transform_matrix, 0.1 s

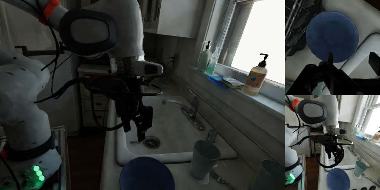R 277 -198 204, 7 -22 -97, -22 95 -23, 64. Camera 121 -478 479, 47 78 -42, 88 -47 11
matrix: -0.973 -0.217 0.072 0.277 -0.228 0.948 -0.221 -0.198 -0.020 -0.232 -0.973 0.204; gripper: 0.064

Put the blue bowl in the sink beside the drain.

matrix: -0.832 -0.546 0.102 0.258 -0.555 0.807 -0.202 -0.204 0.028 -0.225 -0.974 0.176; gripper: 0.050
